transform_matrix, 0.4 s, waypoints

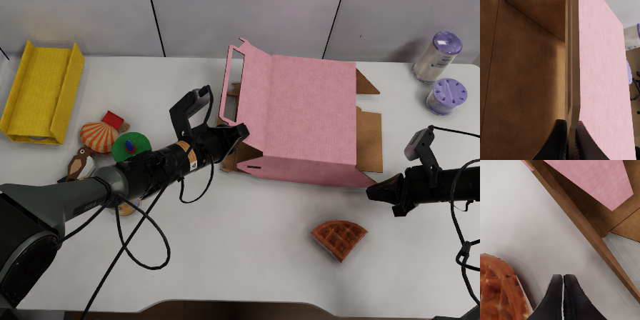R 291 -267 74, 13 76 -64, 70 -53 -48, 0. L 379 -2 158, 58 -68 -45, -6 -59 81, 2. Camera 10 5 863, 40 -1 -91, 0 -100 1
right matrix: 0.700 0.702 0.129 0.291 0.389 -0.528 0.755 -0.267 0.598 -0.479 -0.643 0.074; gripper: 0.000
left matrix: 0.812 -0.063 0.581 0.379 0.439 -0.590 -0.678 -0.002 0.385 0.805 -0.451 0.158; gripper: 0.002

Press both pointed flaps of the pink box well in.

right matrix: 0.738 0.669 0.095 0.290 0.380 -0.527 0.760 -0.273 0.558 -0.525 -0.643 0.053
left matrix: 0.819 -0.061 0.570 0.376 0.425 -0.602 -0.676 -0.001 0.385 0.796 -0.467 0.159; gripper: 0.000
